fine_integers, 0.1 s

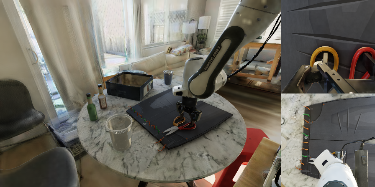R 445 -42 28, -1 -1 -100, -100 2 1, 64. Camera 112 516 515, 72 -53 -45, -61 -79 -3
44511,-4223,2770,21970,-22323,20,6428

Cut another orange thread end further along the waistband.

44539,-4905,2867,22146,-22283,-21,6444
